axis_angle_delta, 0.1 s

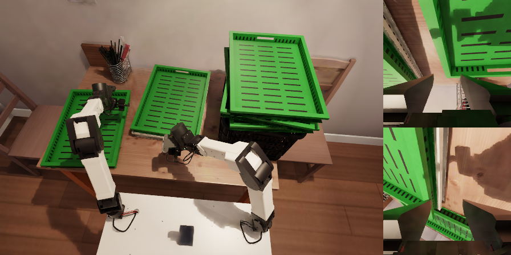R 314 111 106, 41 53 -74, -88 2 -48, 43. L 506 409 107, 61 -4 -79, 5 100 -2, 43. Camera -177 -16 1004, 54 3 -84, 8 -100 2

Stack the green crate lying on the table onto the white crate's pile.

right position: -1.2 3.2 0.0; rotation: 0.84 0.13 0.53 3.6; gripper: 4.4
left position: -1.5 3.2 0.0; rotation: -0.02 0.04 -1.00 0.5; gripper: 4.4
